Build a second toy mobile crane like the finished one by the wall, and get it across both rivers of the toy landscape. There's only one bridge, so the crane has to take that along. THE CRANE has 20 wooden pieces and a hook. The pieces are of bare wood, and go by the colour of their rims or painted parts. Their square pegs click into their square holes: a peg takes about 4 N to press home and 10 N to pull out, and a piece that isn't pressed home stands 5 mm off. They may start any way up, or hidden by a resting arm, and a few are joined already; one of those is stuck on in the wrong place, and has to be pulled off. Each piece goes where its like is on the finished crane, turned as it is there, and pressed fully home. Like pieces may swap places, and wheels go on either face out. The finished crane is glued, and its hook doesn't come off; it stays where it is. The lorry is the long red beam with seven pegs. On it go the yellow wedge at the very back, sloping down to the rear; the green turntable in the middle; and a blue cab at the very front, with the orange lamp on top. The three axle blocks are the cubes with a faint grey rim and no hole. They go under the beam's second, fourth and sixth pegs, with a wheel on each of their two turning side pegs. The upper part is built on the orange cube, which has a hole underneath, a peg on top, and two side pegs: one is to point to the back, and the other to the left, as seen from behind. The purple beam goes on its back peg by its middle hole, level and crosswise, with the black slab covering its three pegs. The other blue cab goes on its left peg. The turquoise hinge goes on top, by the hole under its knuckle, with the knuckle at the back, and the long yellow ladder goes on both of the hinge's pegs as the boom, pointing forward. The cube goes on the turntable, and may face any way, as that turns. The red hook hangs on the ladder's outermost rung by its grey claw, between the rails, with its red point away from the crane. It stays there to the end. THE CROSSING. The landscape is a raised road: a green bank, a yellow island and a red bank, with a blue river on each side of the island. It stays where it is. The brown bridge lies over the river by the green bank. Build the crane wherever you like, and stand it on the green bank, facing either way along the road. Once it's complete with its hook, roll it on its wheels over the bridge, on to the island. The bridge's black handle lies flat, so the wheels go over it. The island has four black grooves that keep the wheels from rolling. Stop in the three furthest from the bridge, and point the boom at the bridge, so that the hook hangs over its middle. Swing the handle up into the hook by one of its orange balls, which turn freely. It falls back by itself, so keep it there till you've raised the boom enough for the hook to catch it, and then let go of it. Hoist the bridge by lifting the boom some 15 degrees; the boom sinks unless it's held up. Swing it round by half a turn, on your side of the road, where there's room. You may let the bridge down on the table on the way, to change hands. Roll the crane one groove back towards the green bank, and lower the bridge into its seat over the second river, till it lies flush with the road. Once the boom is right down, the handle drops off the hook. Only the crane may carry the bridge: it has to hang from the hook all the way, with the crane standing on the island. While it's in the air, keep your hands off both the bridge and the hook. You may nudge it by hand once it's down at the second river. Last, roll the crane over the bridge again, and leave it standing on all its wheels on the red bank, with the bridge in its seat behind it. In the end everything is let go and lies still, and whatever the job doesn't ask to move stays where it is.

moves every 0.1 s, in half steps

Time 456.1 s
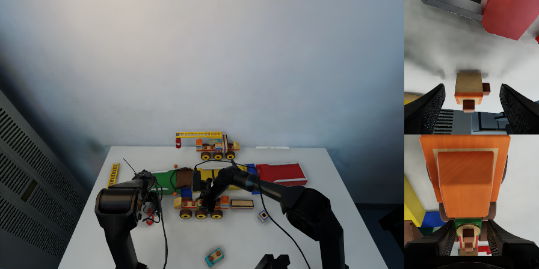C547 R494705338457590497500497400040 L417718333452586482535499406072

R509442511506502503500 L497512497
R506446514506502503500 L499512496
R503456517508502503500 L499510496
R503458520508502503500 L500508494
R503458520508502503500 L500508494
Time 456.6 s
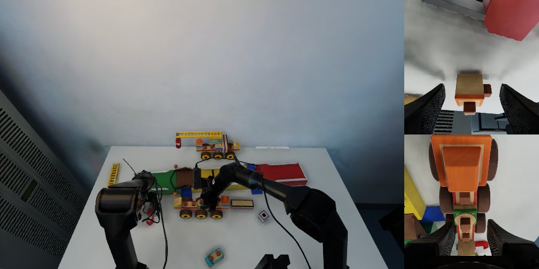C547 R495700337458590496500496400040 L417719333452586482535499406072

R504456518507502504500 L500508494
R504454518507502504500 L499508496
R503458520508502503500 L500508497
R501464518508502503500 L501508496
R500470517508504503500 L501506496
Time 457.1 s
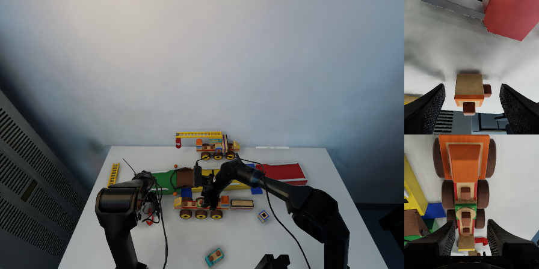C547 R496697337458590496501495400040 L416719333452586482535499406072

R500474517508504503500 L501506496500500497460
R499474518507502504500 L500506497500500497460
R497474517508502506500 L501506496500500497460
R499474516510502504500 L501506496500500497460
R499474516507502504500 L501506496500500497460
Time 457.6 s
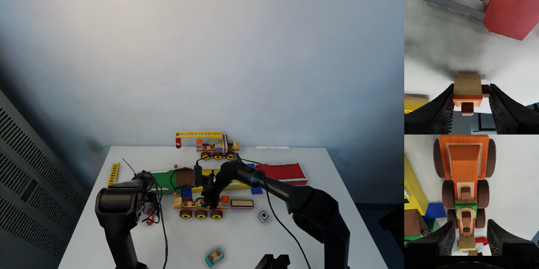C547 R496697337458591496500495400040 L416719333452586481535499406042

R499476516507502504500 L501506496500500497460
R499476516507502504500 L501506496
R499476516507502504500 L501506496
R499476516507502504500 L501506496
R497476517507502504500 L501506496
R499476516507502504500 L501506499
R499478516507502504500 L500506497
R499480513507502504500 L500504497
R499482513506502503500 L501504496
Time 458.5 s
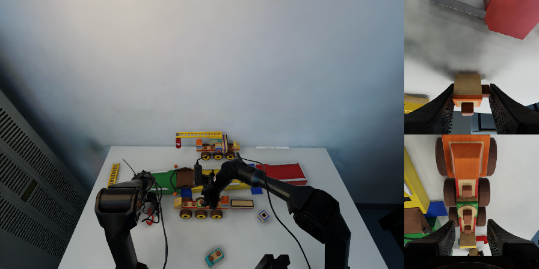C547 R496696338457590497500496400040 L416719333452586482535500406042

R499484513506502503500 L501504496
R499484513506502503500 L501504496
R499484513506502503500 L501506496
R499484513506502503500 L501504496
R499484513506502503500 L501504496
R499484513506502503500 L501504496
R499486513506502503500 L501504496
R499490510 L501504496
R499494507 L501506496
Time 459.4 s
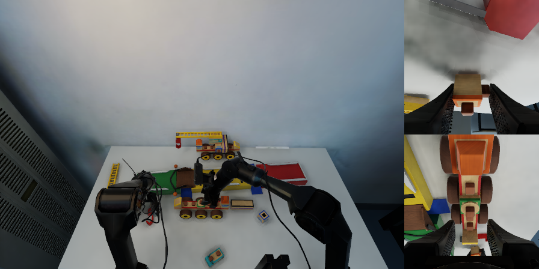C547 R496695338456590498500498400040 L416719333452586482535500406042

R497496506 L501506496
R497496506 L501504496
R499496504 L501504496
R499498504 L501504496
R499498504 L501504496
R499498504 L500504497
R499498504 L500506497
R499498504 L501506496
R513498521503506500500 L501498496
R526496537501510501500 L501492496
R557496571501522501500 L501464499503500500490
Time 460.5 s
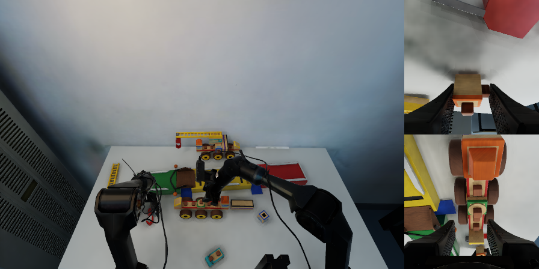C547 R498694343456590501496499400040 L416718333453586482535500406042

R579496596501530501500 L501436501507498501490
R599496607501536501500 L496394507525490508490
R609498606500538500500 L492366514541484515490
R615496597500538500500 L490346513558478518490
R618496592500536500500 L489336509565474520490
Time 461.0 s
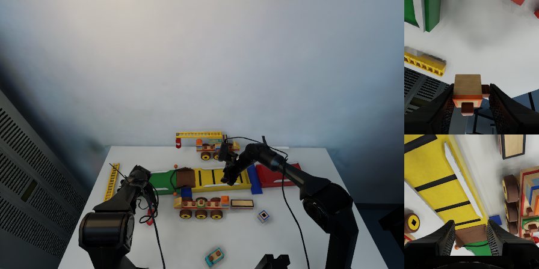C547 R520693365457589513470500405040 L415697334449586499542524413042

R625496585501536501500 L496344504569476515490
R629496580501536501500 L501354501569476510490
R633496570501536501500 L537404531562488494490
R635496563501536501500 L569448561555500481490
R634496555501536501500 L602484585548510469490
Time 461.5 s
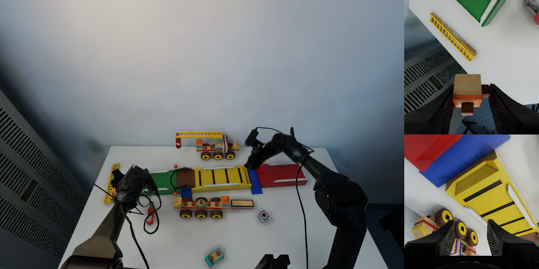C547 R548692381463589526445501417040 L421678338448581527551555434042

R636498548501536501500 L625496599548516460490
R606498532500528500500 L640496597545518455490
R575500521499520501500 L649496592542518452490
R535500507499508501500 L656492582538516448490
R511500503 L660486575535514445490
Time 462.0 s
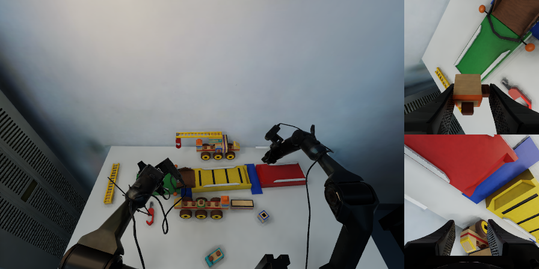C547 R567691387468589533432502427040 L448680355478581554560555442042

R499502499 L664480562532514442490
R497502497 L667474553531512441490
R496504496 L670466542528512438490
R496504496 L671460535525512435490
R496504496 L673452522522512432490
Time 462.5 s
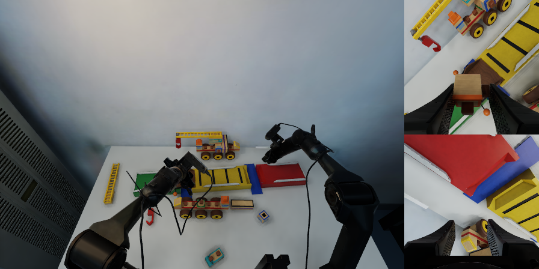C547 R567691388468589533432502427040 L480678363514573567574537444042

R496504496 L673446514518512431490
R496504496 L671440501515510428490
R497504497 L668434493511510426490
R497504497 L663432481508510426490
R497504497 L658430474504512428490
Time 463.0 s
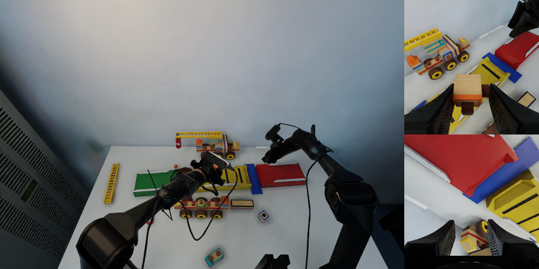C547 R567691387467589533432502427040 L513672361548555568580504440042

R497504497 L650460463503518446490
R497504497 L641490454501524462490
R499504499 L633526443501528479490
R497504497 L627548435503532492490
R497502497 L616560426506530500490
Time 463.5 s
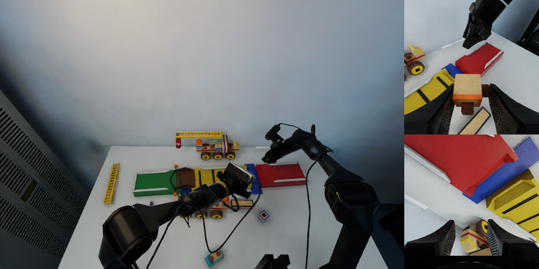C547 R567691387467589533432502427040 L539679350567547558569490428042

R499504499 L609568422506526503490
R499504499 L599572418508524506490
R497504497 L590576415509522508490
R497504497 L572570425510518507490
R497504497 L558564436510514504490
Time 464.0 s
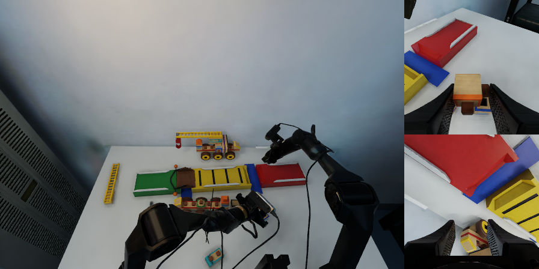C547 R567691387467589533432502427040 L554697335571552548558498418042

R497504497 L538538465508506500490
R497504497 L523520483506502497490
R499504499 L514500494504500496490
L511490497503502494490
L511486494503502494490
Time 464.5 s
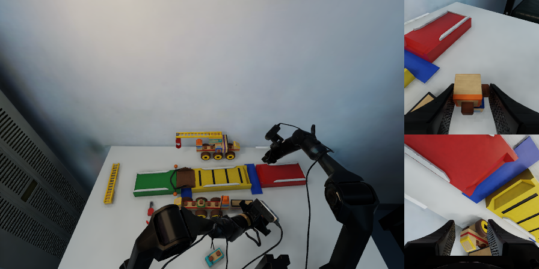C547 R567691387467589533432502427040 L558705331571552548556501417042

L511486494503502494490
L511486494503502494490
L511486494
L511486494
L511486494
L511486494
L511486494
L511486494
L511486494
L511488494
L510488496
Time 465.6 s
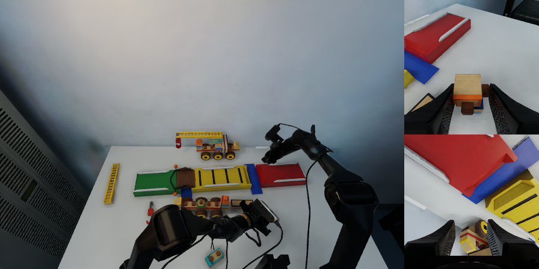C547 R567691387467589532432501427040 L558704331571551548556501417042

L507490496
L506492497
L506492497
L506492497
L506492497
L506492497
L506492497
L504492499
L504492499
L504492499
L504492499
L504496496503502497490
L504498493504502496490
L504502493
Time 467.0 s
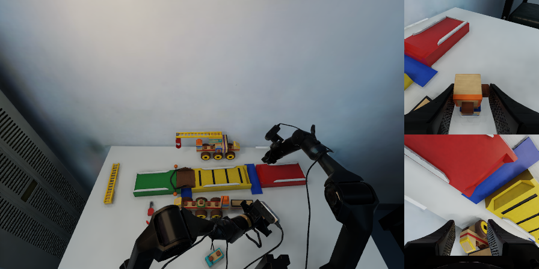C547 R567691387467589532432501427040 L559703330573549548555501416042

L501506496
L500506497
L500506497
L500504497
L500504497
L499504499
L499504499
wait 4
L501504499
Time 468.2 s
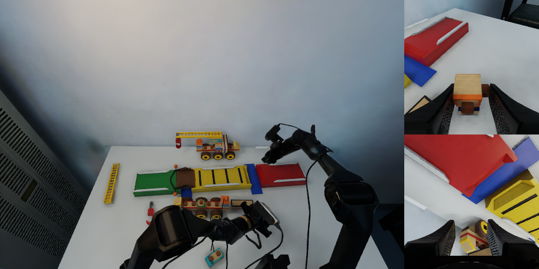C547 R567691387467589532432501427040 L559704329573548548555501416042

L501506499
L501504499
hold
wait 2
L500512500
L500526500
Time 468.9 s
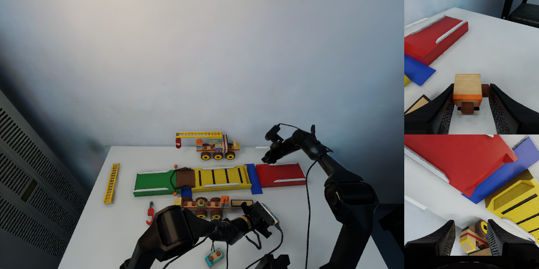C547 R567691387467589532432501427040 L559705329573548548555501416042

L500524500
L497518497
L489530492494500508490
L482538487492500514490
L477544486489500517490
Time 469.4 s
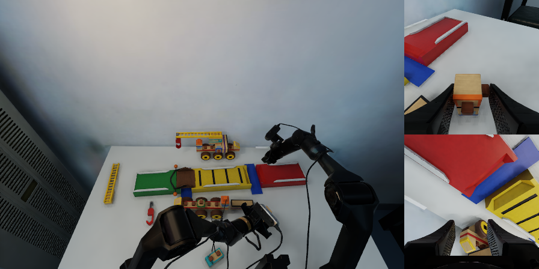C547 R567691387467589532432501427040 L560706329574546549555501416042

L479546484489500517490
L476550485487500518490
L476550485487502518490
L475554483487500521490
L472560483486500523490
L472564480486502523490
L473564482484500521490
L472564483484500521490
L472564483484500521490
L472564483486500523490
L472564483486500523490
L473564482486502523490
L473564482486502523490
L472564483484500521490
L472564483484500521490
L469576480485500524490
L467586479483500525490
L467584479483500525490
L466592477482500527490
L463598477483502528490
L462604476482500530490
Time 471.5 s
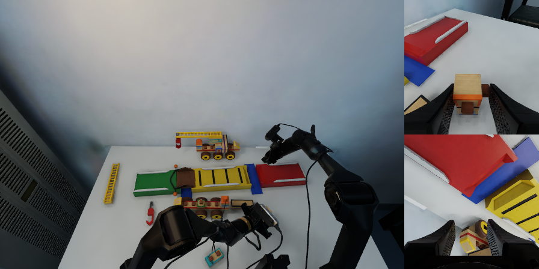C547 R567691387467589532432501427040 L560706329574547549555501416042

L462608476482500530490
L460612475480500531490
L458616475479500533490
L456620473479500535490
L455620472479502535490
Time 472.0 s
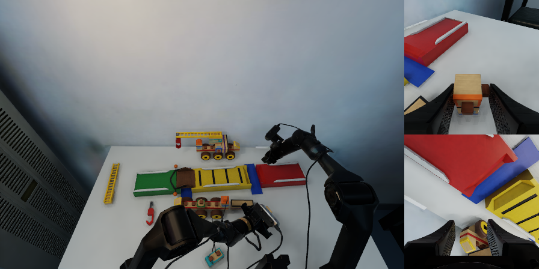C547 R567691387467589532432501427040 L560706330574545549555501416042

L455620472479502535490
L455620472479502535490
L453620473477500537490
L453620473477500537490
L453620473477500537490
L455620472477500537490
L455620472477500537490
L458610475477502534490
L462602476479502533490
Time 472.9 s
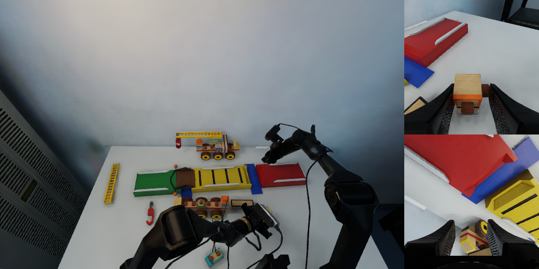C547 R567691387467589532432501427040 L560706330574545549555501416042

L465588479480500528490
L467576482482500527490
L472564483485500524490
L475552486487500521490
L479538487487500518490
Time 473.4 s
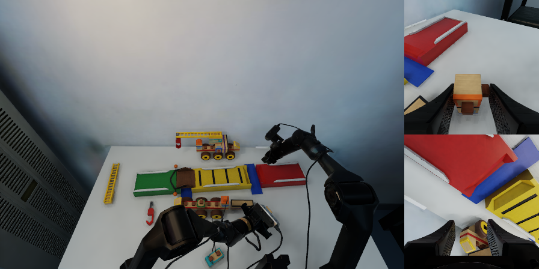C547 R567691387467589532432501427040 L560707329574546549554501416042

L483524492492500514490
L489508494493500510490
L494498497494500506490
L497488500497498503490
L501478504499498499490
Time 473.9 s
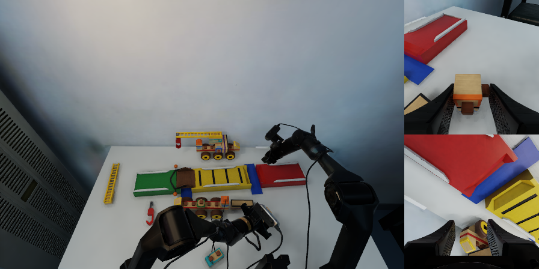C547 R567691387467589532432501427040 L559707329573548548554501416042

L501482504
L504486504
L504488504
L504488504
L504488504
L504488504
L503488503
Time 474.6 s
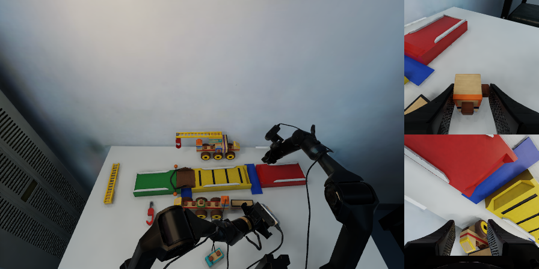C547 R567691387467589532432501427040 L560706329573548548554501416042

L500492503
L500494503
L500496503
L500498503
L500496503
L499496504
L497498503
L499498501
hold
L499496501
L499496504
L499498504
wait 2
L500510500
L500524500
L499522501
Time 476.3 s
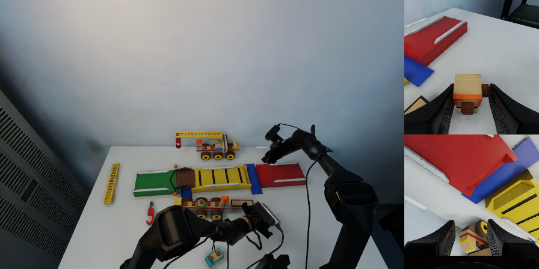C547 R567691387467589532432501427040 L560706329573548548555500416042

L499518501
L492526497497500506490
L487530493496500510490
L483536492493500513490
L480542489493502516490
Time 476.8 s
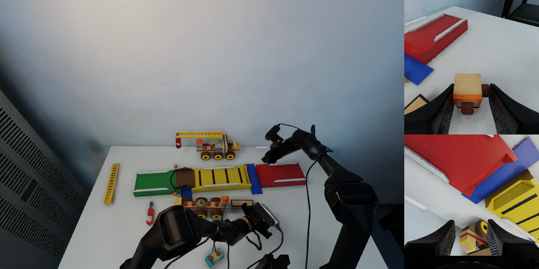C547 R567691387467589532432501427040 L560707329573548548555501416042

L479546487490502516490
L479546487490500516490
L477550486490500516490
L477554486489500517490
L475560486489500517490
L476560485489500517490
L475558486489500517490
L475558486489500517490
L475558486489500517490
L475558486489500517490
L475558486489500517490
L475558486489500517490
L477554486490500516490
L479552487490500516490
L472570483487500521490
L466590477485500524490
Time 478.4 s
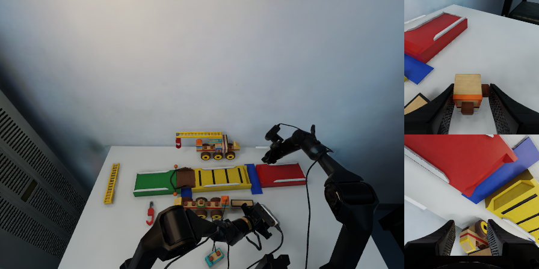C547 R567691387467589532432501427040 L560707329573549548555501416042

L467588479485502524490
L463598475483502525490
L460604472482502527490
L459610470480502528490
L456616468480502531490
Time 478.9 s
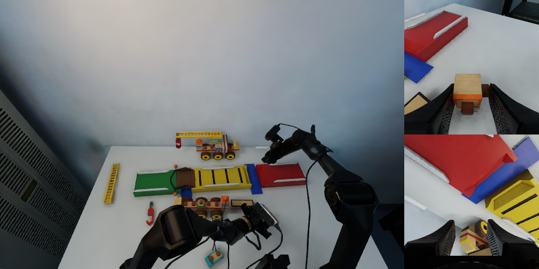C547 R567691387467589532432501427040 L560708329573550547555500416042

L456614468480502531490
L456614468480502531490
L455618466479502533490
L453624465479502533490
L450630462477502534490
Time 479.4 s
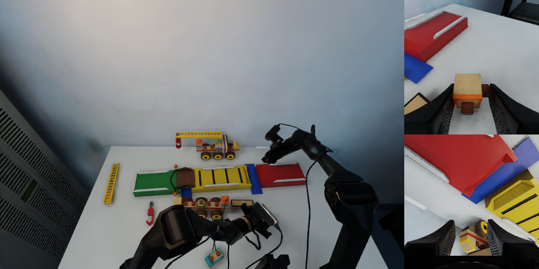C547 R567691387467589532432501427040 L560708330573549547555499416042

L448632462476502535490
L448632462476500535490
L448632462477500537490
L446632461476500538490
L446632461476502538490
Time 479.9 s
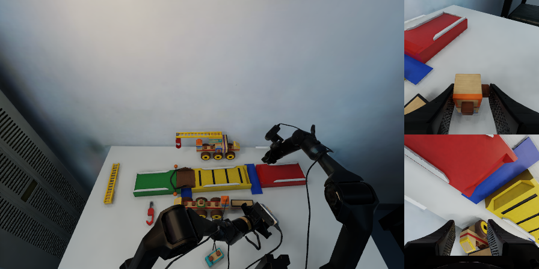C547 R567691387467589532432501427040 L560708330574548547554499416042

L446632461476502538490
L446632461476502538490
L446632461476500538490
L446632461476500538490
L446632461476502538490
L446630461476502538490
L446632461476502538490
L446632461476500538490
L446632461476500538490
L500500500500500500490
hold
L492524494497500506490
L492522494496500507490
L492524494496500507490
R516492487507498490516 L493512496497500506490
R530484473514496480516 L496500499500500503490
R561464448530488459508 L493484501497498503490
R585444429545480440500 L492466503
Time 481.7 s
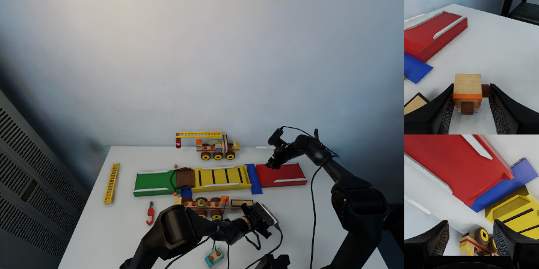C547 R573690380477590537435514425055 L559708329573550547554499416042

R585432429555472433500 L473436527483486500490
R578426439559466432500 L461408548472476494490
R554416463561462436500 L446370562460466483490
R538408482563458439500 L444342565453462473490
R517402489563454442500 L446350548458466475490
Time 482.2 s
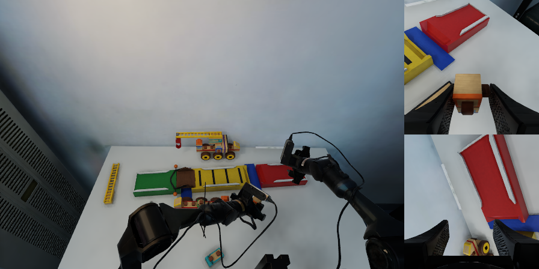C547 R587676368501574567471564429055 L548693337564564543569477432042

R503428497545468460500 L465372524469482475490
R491428492544466462500 L465366507467488470490
R479424479548460457500 L466388494459492473490
R467414468555450450500 L462410490450490476490
R449416455556444449500 L467484487439492490490
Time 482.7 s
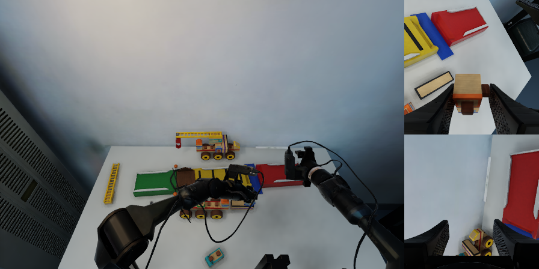C547 R587664364500552585506585448055 L540678336567568529571452449042

R436422445556440449500 L475544483428492502490
R422438431554438449500 L483556486436494504490
R412450421551436449500 L487548490449496503490
R406470407549434450500 L497514500475496497490
R401486396545432452500 L506488511493496493490
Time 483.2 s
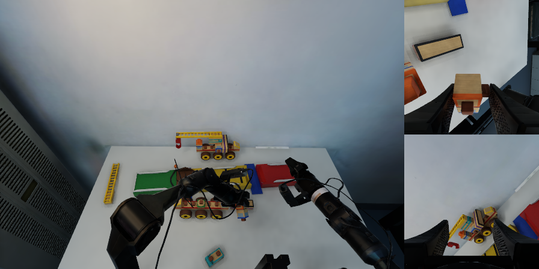C547 R571653348472522593555583497055 L534691331563578498575438478042

R396508383541430453500 L510476516504496493490
R398524376537430455500 L510476518507496493490
R404542370534432457500 L510476518507496493490
R411554369532434456500 L510476518507496493490
R423566379524438459500 L509476517507498493490
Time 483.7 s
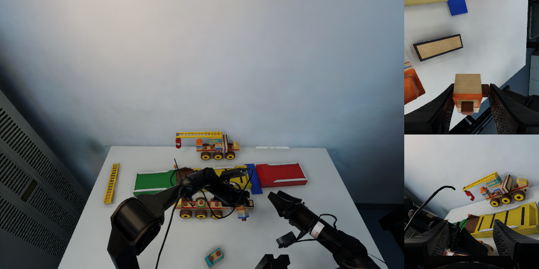C547 R552661323437516576568559544055 L534690331563577497575438479042

R438574390518442462500 L509476517508498494490
R453570442496456470500 L509478517508498494490
R463566489476470476500 L510478518508496494490
R472568531459482482500 L510478518508496494490
R476568552450488485500 L510478518508496494490
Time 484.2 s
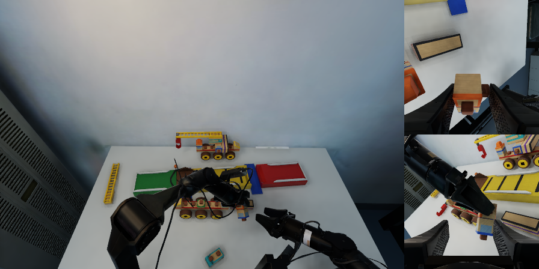C547 R544677317426538555566552554055 L534690331563577497575438479042

R482556550459492490500 L510478518508498494490
R485544538470494493500 L509478520508498494490
R490524518483496497500 L506482514507498496490
R493506507493496499500 L504484513507498496490
R493498501 L504486513506498497490
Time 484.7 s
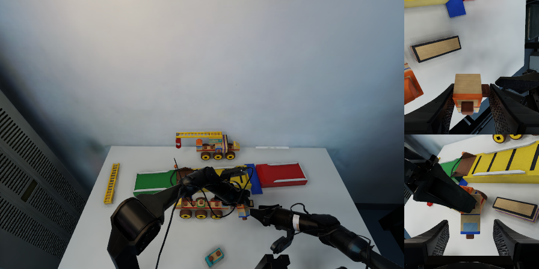C547 R543685323427551546568557545055 L534689331564577498575437479042

R494494500 L506486511506498497490
R494494500 L506486511506498497490
R494494500 L504486513507498496490
R494494500 L504486513507498496490
R494494500 L504486510506500497490
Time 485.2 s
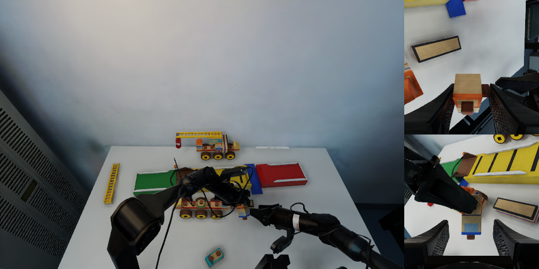C547 R543685323427550546568557546055 L534689332564577498575437479042

R496496499 L504486510506500497490
L504486510506498497490
L504486513507498496490
L504486513507498496490
L503486511506500497490
L504486510506500497490
L504486510506498497490
L504486513507498496490
L504486513507498496490
L503488511506500497490
L504488510506500497490
L503486511506500497490
L504486513507498496490
L504486513507498496490
L504488513507498496490
L504488510506500497490
L504488510506500497490
R497506500 L504488510506498497490
R492510500497500503500 L503488511506498497490
R486520500497500506500 L503488511506498497490
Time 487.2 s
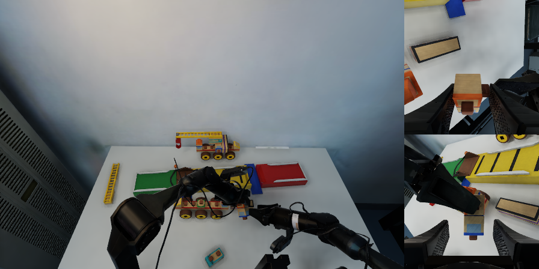C547 R542685323426550545567558546055 L535689332564577498575437479042

R483528500494502508500 L504488510506498497490
R480532503496502507500 L503488511506498497490
R479530504497502506500 L504488510506498497490
R484520504 L504488510506500497490
R486516506 L504488510506498497490
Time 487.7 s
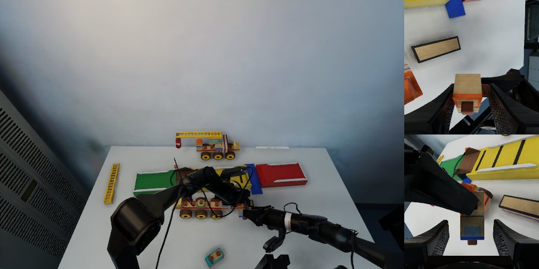C547 R537690324424549543565562545055 L535689332564577498575437479042

R487514504 L504488510506498497490
R487514504 L503488511506498497490
R490512507 L503488511506498497490
R493508507 L504488510506498497490
R492506509 L504488510506498497490
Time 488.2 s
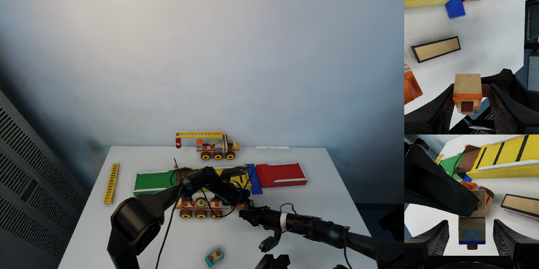C547 R534693325424549542564563544055 L535689332564577498575437479042

R490506510 L504488510506498497490
R494506508 L503488511506498497490
R499502507 L503488511506498497490
R501500504 L504488510506500497490
R503500503500502500460 L504488510506500497490
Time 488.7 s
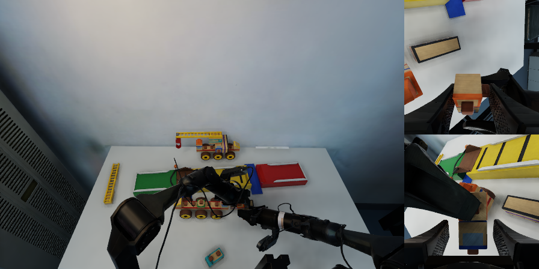C547 R533693326424548543564563544048 L535689332564577498575437479042

R503502503500502500460 L503488508506500497490
R503502503500502500460 L503488508
R501498501500500500471 L503490508
R501500501500500500471 L503490508
R500498503500502500471 L503488508506498497490
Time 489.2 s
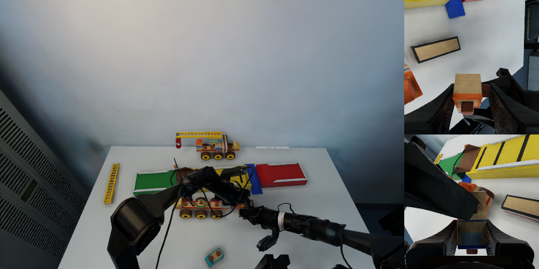C547 R533694326424549543565562544031 L535689332564577498575437479042

R500498503 L503490508
L503490508506500497490
L503490508
L503488508506500497490
L503490508506500497490
L503490508506500497490
L503488508506500497490
L503488508
L503490508
